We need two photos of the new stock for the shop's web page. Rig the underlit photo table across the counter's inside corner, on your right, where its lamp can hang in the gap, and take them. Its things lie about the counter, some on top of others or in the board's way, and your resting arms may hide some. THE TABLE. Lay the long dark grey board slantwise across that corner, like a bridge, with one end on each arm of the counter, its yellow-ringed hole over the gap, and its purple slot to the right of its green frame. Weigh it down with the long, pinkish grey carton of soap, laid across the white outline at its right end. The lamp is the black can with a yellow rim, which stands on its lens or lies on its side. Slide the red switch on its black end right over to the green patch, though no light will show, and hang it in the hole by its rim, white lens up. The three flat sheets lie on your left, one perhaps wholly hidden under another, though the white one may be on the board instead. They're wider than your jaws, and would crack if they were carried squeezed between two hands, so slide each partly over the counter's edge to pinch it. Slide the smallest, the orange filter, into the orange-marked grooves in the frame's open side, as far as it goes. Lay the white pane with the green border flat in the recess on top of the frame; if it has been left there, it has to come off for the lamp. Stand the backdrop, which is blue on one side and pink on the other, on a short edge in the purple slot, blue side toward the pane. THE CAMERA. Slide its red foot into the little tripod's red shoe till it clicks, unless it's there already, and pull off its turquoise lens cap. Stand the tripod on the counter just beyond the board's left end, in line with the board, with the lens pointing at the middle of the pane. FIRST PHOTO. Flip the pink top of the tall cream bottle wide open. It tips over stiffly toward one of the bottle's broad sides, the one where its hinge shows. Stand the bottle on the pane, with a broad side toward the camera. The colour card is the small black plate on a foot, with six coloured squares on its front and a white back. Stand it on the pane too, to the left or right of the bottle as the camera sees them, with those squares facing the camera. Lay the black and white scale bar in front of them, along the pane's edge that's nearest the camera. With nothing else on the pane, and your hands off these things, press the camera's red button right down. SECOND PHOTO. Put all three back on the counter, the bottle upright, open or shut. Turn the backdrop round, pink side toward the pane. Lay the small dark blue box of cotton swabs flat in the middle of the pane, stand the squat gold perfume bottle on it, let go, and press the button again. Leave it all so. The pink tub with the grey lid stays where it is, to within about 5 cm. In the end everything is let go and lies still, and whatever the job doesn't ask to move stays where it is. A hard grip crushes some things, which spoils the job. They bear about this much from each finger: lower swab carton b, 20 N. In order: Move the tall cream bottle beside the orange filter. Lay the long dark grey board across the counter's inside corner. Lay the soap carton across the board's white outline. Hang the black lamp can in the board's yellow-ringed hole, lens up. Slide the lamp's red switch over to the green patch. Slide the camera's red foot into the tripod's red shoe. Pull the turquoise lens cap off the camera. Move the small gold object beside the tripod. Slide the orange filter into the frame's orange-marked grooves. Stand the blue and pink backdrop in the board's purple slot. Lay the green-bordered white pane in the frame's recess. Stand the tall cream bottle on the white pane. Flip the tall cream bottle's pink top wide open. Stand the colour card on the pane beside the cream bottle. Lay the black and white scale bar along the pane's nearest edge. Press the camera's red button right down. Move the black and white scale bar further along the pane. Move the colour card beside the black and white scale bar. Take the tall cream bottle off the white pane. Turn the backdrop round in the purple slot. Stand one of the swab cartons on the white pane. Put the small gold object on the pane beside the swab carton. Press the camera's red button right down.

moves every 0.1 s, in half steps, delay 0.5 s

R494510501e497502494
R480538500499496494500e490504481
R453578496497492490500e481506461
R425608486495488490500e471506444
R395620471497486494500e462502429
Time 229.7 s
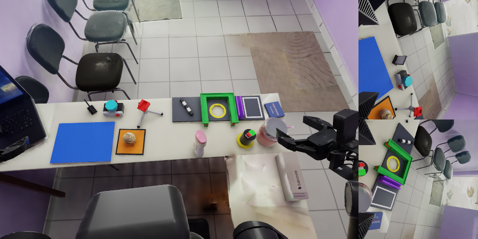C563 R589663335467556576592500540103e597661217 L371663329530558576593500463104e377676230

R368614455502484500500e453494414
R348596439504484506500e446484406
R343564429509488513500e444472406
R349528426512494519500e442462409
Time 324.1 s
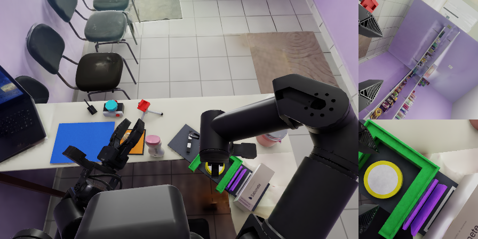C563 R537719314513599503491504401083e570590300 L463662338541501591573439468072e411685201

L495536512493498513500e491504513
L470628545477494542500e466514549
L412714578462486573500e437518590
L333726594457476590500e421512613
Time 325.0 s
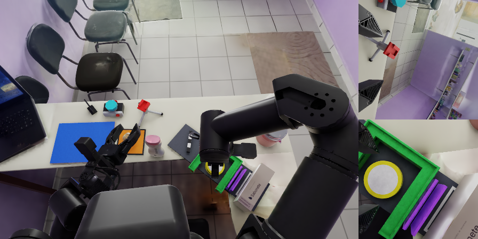C563 R537719314513599503491504401083e570590300 L449695347525535590593466487072e403687211

hold
hold
hold
hold
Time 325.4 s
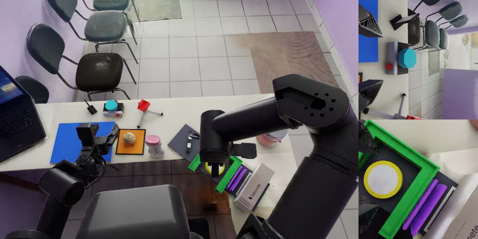C563 R537719314513599503491504401083e570590300 L423712357499551586600499501072e394687224

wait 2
L501506510500500500531
L500512520500500500531
L502514526502500500524
L502512528502500500510
L504514526
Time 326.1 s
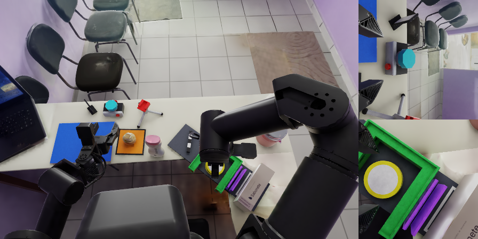C563 R537719314513599503491504401083e570590300 L423711358499550586600499501072e394687225

L502510528
L504508524
L504508524
L502510526
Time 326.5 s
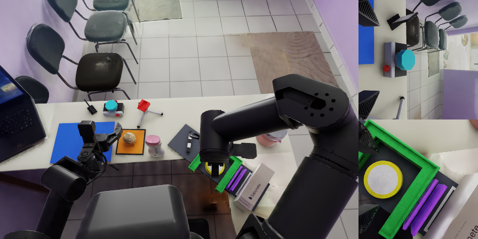C563 R537719314513599503491504401083e570590300 L422714361499550586600500501102e395687228

L502512526
L502512528
L504512528
L504508524
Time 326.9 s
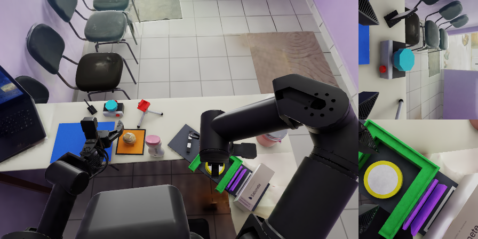C563 R537719314513599503491504401083e570590300 L422717366499550586600500501103e395688232

L504508524
L504510526
L504512526
L504512528500502498500
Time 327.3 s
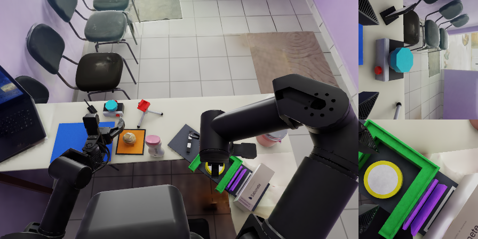C563 R537719314513599503491504401083e570590300 L422720371499551586600500501103e396688236

L504512528
L502504522
L506506520
L504510524
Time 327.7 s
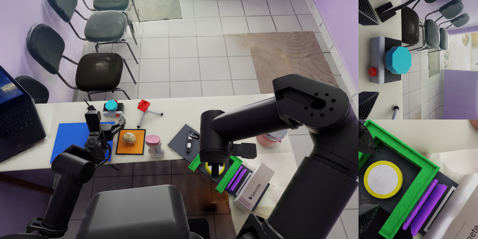C563 R537719314513599503491504401083e570590300 L422723376499550586600500502103e398689240

L506512526
L506508524
L506506522
L504506520
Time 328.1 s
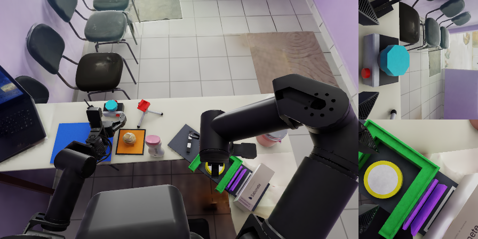C563 R537719314513599503491504401083e570590300 L421725380499551586600500501103e399689244

L504506518
L505506516
L505504514
L507502509
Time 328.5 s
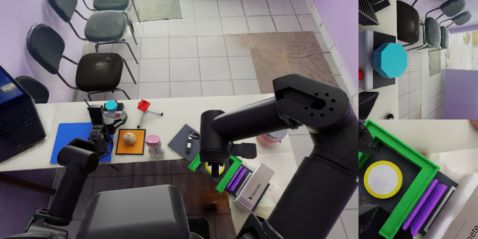C563 R537719314513599503491504401083e570590300 L422728385499551586600500501103e400688248

L506498505502502500460
L506498501502502500460
L504500500500500500460
L502500500500500500460
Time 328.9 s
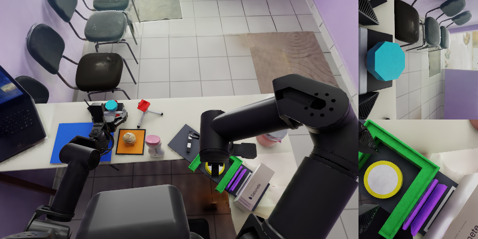C563 R537719314513599503491504401083e570590300 L421730388499551586600500501103e401688250

L502500500500500500460
L502500500500500500460
L502488500
L502476500
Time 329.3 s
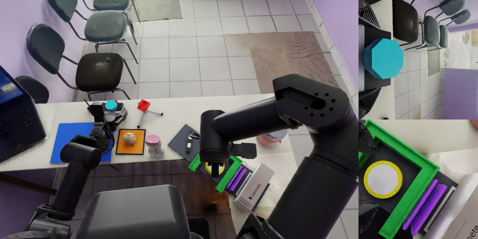C563 R537719314513599503491504401083e570590300 L422730389500550586600500500090e401688251

L500466502
L496460504
L495468506
L497480506
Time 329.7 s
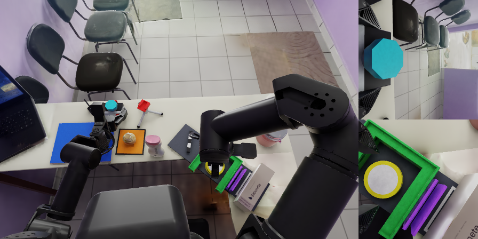C563 R537719314513599503491504401083e570590300 L422730389500551586600500500090e401688251

L496490504
L498492504
L498492504
L498492504
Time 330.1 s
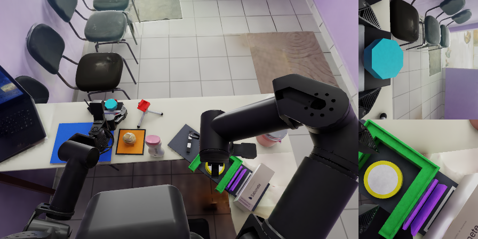C563 R537719314513599503491504401083e570590300 L423726388500551586600500500090e401688251

L498494502
L498496502
hold
hold
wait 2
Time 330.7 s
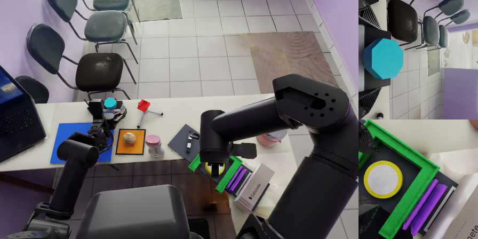C563 R537719314513599503491504401083e570590300 L422724388500551586600500500090e401688252

L496490494502502500490
L491480489502504500490
L489478485502504500490
L491482483502506500490
L491482483
L487482483500504502490
L489480485502506500490
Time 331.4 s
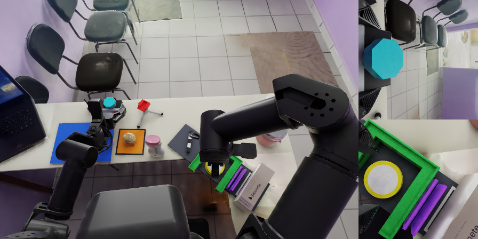C563 R537719314513599503491504401083e570590300 L422722388501550587600500499090e399687251

L491484485
L489484483500504502490
L491482483502506502490
L487482483502506500490
